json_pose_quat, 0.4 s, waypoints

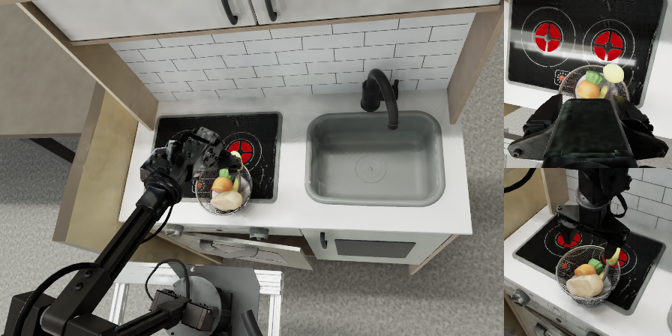R 224 -25 117, 17 16 -97, 13 -98 -14, 56. Camera -9 -250 737, 35 23 -91, 6 -97 -23
{"arm": {"position": [0.224, -0.025, 0.117], "rotation": [0.077, -0.991, -0.060, -0.091], "gripper": 0.056}}

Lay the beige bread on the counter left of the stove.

{"arm": {"position": [0.227, -0.028, 0.121], "rotation": [0.103, -0.993, 0.031, -0.047]}}
